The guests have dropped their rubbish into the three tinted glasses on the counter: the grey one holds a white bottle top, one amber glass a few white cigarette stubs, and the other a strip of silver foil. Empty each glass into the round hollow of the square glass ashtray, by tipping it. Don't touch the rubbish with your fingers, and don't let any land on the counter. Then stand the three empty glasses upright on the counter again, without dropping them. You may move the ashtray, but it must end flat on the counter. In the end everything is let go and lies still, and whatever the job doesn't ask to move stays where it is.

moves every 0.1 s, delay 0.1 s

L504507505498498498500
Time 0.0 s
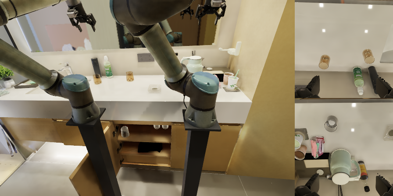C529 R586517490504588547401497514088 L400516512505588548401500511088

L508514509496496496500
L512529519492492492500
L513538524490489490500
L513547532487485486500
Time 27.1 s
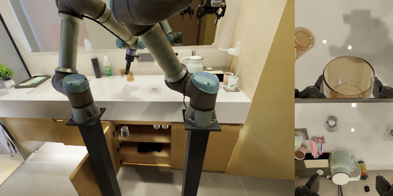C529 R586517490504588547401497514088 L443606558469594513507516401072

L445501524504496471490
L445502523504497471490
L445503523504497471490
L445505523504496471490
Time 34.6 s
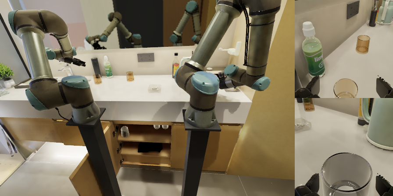C529 R603628505447550568579500561088 L350590584580550533538500408088

R496505503500500500460
R497503502500500500460
R499501501500500500460
R499500501500500500460
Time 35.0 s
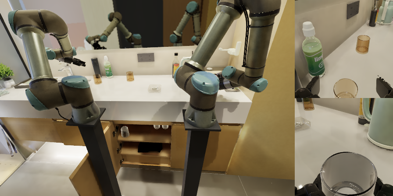C529 R602630506447550569579500561073 L350590584580550533538500408088

R499500500500500500460
R499500500500500500460
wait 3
R500493500
R500485500
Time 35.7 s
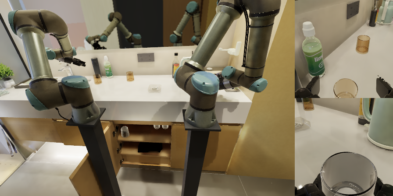C529 R602629506447550569579500561073 L350590584580550533538500408088

R492472501497498496490
R484465503493497492490
R465465508488495486490
R453471512485494483490
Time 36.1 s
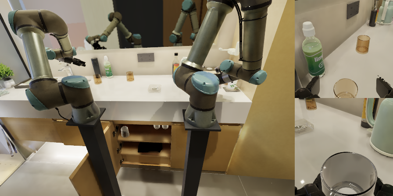C529 R598620506449557564578499563073 L350590584580550533538500408088

R443480514484493481490
R444486513484493481490
R445493512484493481490
R446495512483493480490
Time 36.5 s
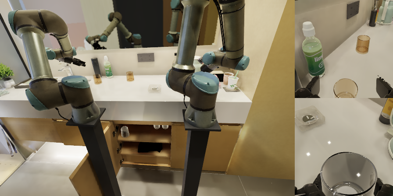C529 R578613511460579546571495570073 L350590584580550533538500408088

R448497513484494480490
R448498513484494480490
R447501513484493481490
R447503513483493481490
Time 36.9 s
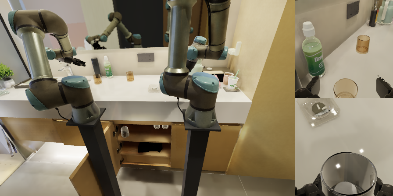C529 R559612515479595525564494577073 L350590584580550533538500408088

R445506513483493481490
R444508514483493481490
R446511513485494483490
R450512512487495485490
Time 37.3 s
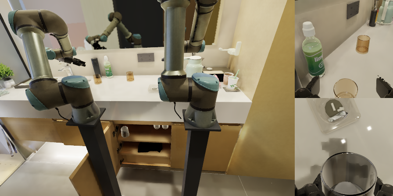C529 R539614520501600503555497583073 L350590584580550533538500408088

R462514509491496488490
R470514508492496491490
R483514504495498494490
R489511503496499496490
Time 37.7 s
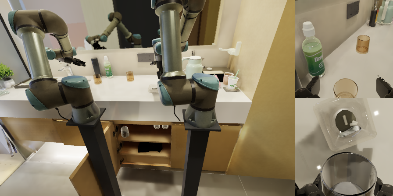C529 R526619524516598491550499586073 L350590584580550533538500408088

R497507500
R499503501
hold
hold
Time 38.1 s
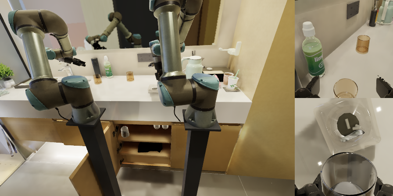C529 R524621524519598489550500587073 L350590584580550533538500408088

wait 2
R500503500498500496490
R500506501495500491490
R499509502491500484490
R498510504489500481490
R497508504489500480490
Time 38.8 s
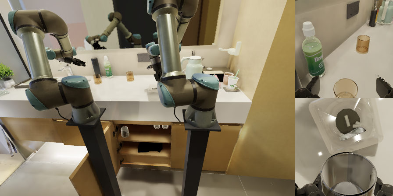C529 R524624524531593482550500587073 L350590584580550533538500408088

R497506503489500481490
R498504502491500485490
R499503501493500488490
R499501500495500491490
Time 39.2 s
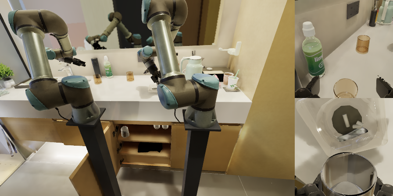C529 R523626526550581471550500587073 L350590584580550533538500408088

R499500500496500491490
R498499501496500492490
R499499500496500492490
R498498501495500493490
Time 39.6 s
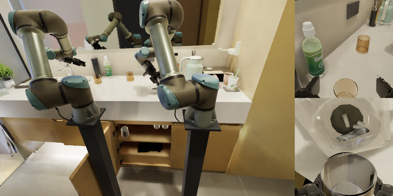C529 R523626526559573466550499587073 L350590584580550533538500408088

R498498500495500493490
R497498501495500493490
R498498501496499492490
R498498501496499493490
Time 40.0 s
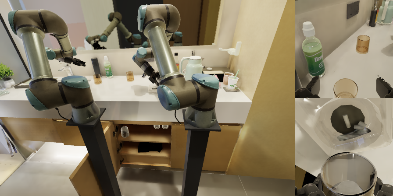C529 R522625526565566462550500587073 L350590584580550533538500408088

R498498501497500494490
R498499500498500497490
hold
hold
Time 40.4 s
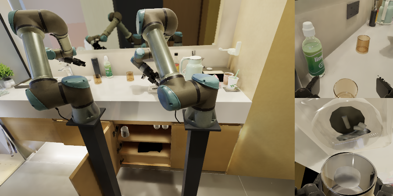C529 R522624526569560460550500587073 L350590584580550533538500408088

hold
hold
hold
hold
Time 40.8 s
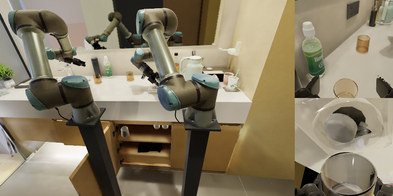C529 R521625526569560460549500587073 L350590584580550533538500408088

hold
R502492500502501502490
R504484499505501505490
R514475497509502510490
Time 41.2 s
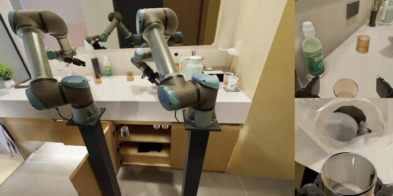C529 R522622526568562461550499587073 L350590584580550533538500408088

R523472494512503514490
R535474491515504518490
R541478490517504520490
R544484489518503521490
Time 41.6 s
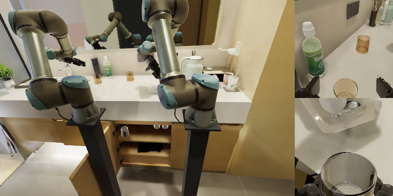C529 R531615524555578470553496585073 L350590584580550533538500408088

R543487490518503521490
R541492489518504521490
R541493490518504521490
R540496490519504521490
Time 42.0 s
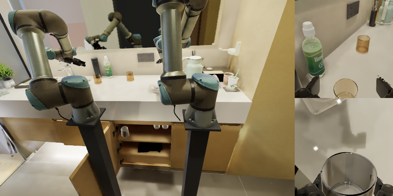C529 R546611519531594488559492581073 L350590584580550533538500408088

R540496491519504521490
R540498491518504521490
R540499491518504520490
R540501491518503520490
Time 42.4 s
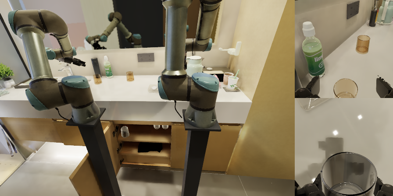C529 R561610516504599509565490575073 L350590584580550533538500408088

R539501491519504521490
R540502491518504521490
R540503491518504521490
R542506490518503520490
